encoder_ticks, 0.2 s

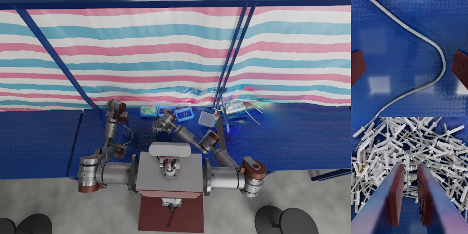R joints 148 -113 -140 -53 16 89 56, 489 99 44, 39 8 -92, 0 -100 -9, 11. L joints -115 -88 105 -109 -12 133 -20, 460 422 107, -2 0 -100, -1 -100 0, 84. Camera -176 -26 1421, 48 1 -88, 4 -100 1
3732,758,458,1442,2232,3063,2680,11,744,1052,3243,811,1917,3558,1823,84

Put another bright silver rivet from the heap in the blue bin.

3731,752,458,1448,2229,3061,2689,10,744,1052,3243,811,1917,3558,1823,84
